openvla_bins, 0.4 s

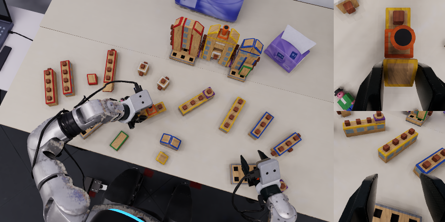R 244 131 739, -20 -67 71, 97 -26 3, 49. L -77 6 828, 49 4 87, 43 86 -28, 31. Camera 857, 0 -29 -96

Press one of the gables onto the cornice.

128 128 128 128 128 128 151 124 135 144 125 123 135 0
